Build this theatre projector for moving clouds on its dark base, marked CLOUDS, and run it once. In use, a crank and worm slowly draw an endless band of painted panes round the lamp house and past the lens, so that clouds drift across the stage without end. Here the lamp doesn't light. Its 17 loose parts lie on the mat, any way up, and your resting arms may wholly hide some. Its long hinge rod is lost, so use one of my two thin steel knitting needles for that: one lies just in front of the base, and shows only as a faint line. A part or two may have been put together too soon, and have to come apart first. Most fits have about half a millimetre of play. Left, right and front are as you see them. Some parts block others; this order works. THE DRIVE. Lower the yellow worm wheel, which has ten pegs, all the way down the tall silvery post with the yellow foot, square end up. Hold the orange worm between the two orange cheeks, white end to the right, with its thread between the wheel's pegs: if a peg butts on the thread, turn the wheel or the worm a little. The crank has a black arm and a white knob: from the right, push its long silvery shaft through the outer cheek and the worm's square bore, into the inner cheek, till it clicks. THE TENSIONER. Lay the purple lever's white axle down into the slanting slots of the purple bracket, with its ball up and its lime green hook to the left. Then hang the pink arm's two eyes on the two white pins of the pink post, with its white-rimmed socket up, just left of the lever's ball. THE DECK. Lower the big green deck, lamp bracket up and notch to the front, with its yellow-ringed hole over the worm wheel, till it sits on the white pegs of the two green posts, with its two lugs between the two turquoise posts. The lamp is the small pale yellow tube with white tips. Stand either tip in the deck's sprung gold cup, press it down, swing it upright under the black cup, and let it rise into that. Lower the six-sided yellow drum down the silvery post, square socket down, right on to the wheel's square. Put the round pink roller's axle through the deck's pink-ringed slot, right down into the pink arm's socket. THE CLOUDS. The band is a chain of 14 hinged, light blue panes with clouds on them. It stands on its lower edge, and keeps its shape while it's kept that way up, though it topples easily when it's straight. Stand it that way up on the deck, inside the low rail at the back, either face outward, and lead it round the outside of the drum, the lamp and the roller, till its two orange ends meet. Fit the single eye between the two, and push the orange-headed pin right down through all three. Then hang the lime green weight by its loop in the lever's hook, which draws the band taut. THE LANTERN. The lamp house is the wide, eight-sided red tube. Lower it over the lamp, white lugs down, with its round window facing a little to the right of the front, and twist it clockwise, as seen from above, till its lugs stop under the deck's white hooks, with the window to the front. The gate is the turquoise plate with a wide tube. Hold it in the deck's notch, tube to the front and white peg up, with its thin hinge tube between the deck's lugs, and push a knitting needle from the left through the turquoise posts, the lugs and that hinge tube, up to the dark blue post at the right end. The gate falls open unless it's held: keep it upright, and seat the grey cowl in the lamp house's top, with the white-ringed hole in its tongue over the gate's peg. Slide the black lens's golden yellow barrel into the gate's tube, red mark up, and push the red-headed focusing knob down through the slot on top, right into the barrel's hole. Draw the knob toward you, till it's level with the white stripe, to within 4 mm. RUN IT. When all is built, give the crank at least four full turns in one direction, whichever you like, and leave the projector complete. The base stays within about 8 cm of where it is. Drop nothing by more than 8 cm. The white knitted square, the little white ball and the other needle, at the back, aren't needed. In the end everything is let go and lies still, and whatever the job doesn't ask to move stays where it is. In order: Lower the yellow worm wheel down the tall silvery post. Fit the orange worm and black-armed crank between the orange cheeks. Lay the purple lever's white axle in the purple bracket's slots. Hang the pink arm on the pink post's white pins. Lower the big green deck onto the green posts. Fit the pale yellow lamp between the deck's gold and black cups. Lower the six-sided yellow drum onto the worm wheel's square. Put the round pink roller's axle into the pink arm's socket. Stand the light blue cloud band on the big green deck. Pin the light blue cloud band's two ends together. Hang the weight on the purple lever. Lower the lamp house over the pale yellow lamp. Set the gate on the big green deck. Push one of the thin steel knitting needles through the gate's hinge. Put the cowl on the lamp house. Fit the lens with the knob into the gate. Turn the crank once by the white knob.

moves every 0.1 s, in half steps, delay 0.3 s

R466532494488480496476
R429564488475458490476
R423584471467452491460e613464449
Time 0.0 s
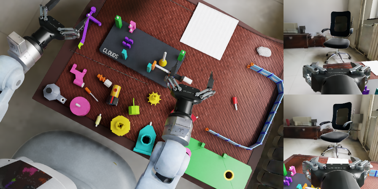C582 R543728307526529592596500473100e488720154 L454726352558525577580500440104e364721217

R426588462466454494472e613460460
R435590446463458497468
R439590433461462500480
R450580423464466501488
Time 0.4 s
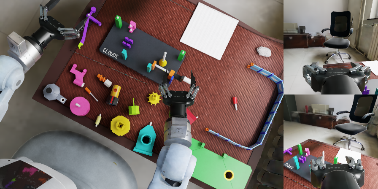C582 R529742302501546589600492503061e502715148 L454726352558525577580500440104e364721217

R453580415463468503500
R475550445475480503500e555466494
R492518479490492502500e532480501
R499504496
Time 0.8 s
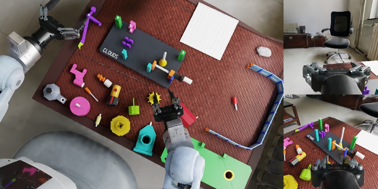C582 R517761286478570568595499531041e518707144 L454726352558525577580500440104e364721217

hold
hold
hold
R493516509
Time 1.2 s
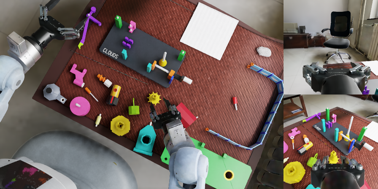C582 R516762284476571566594500534041e523705144 L454726352558525577580500440104e364721217

R486532520
R486534520
R493528515
R498520511
R497514510
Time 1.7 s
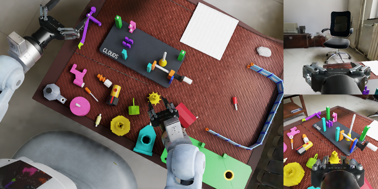C582 R514767287476571566594501534041e522706146 L454726352558525577580500440104e364721217

R500506506500500500460e508496504
R501502502500500500460e511494500
R503500501502500499472
R498500501502500499481
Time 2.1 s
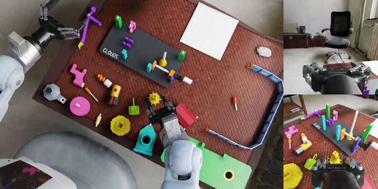C582 R513770289476571566594501534028e522708148 L454726352558525577580500440104e364721217

R499502498500502500481
R499502498500500500481
R498480501
R500462500
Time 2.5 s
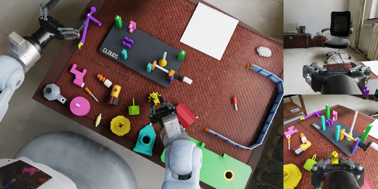C582 R514770289476571566594500533020e523707148 L454726352558525577580500440104e364721217

R501446504
R501446502
R501466502
R501486502e513492500
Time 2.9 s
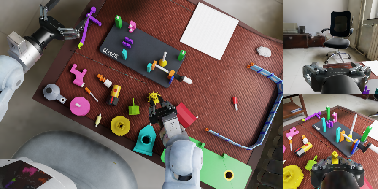C582 R514765288476571566594501534020e524706148 L454726352558525577580500440104e364721217

Re511492500
hold
R500496504
R500496504
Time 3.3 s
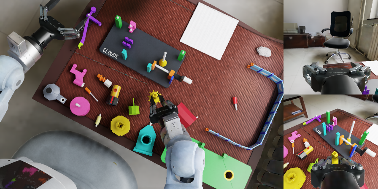C582 R514761288476571566594500534020e525705147 L454726352558525577580500440104e364721217

hold
hold
hold
hold
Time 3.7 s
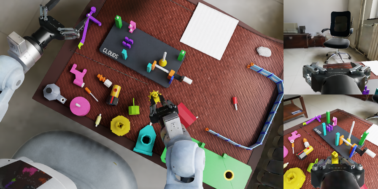C582 R514760289476571566594500534020e529703150 L454726352558525577580500440104e364721217

R504452522501490502490
R510406543502480506490
R527388573505470502490
R528408579503464501490
R533430599502458499490
R539450609499452498490
R539474599494462496490
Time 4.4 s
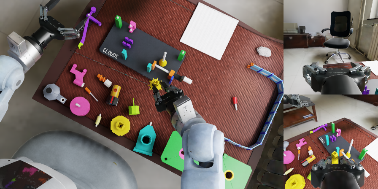C582 R514739303456568558582503558020e544696170 L454726352558525577580500440104e364721217

R535492583493472494490
R518502542495486498490e512468572
R514502514e510480520
R509506496
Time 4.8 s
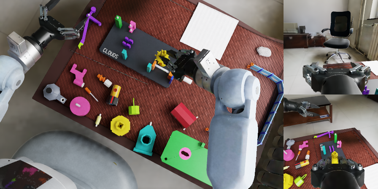C582 R518733320444571544564503577020e552690192 L454726352558525577580500440104e364721217

R504502499
hold
hold
hold
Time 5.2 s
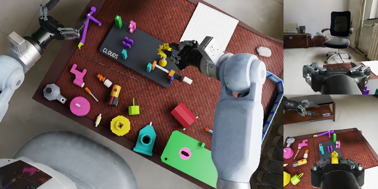C582 R520734321444571543563504577020e553687199 L454726352558525577580500440104e364721217

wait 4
R502500499
R502506499
R502512499
R499514498e507490497
R497516499e507490497
R501516497
R500510500
R500506500
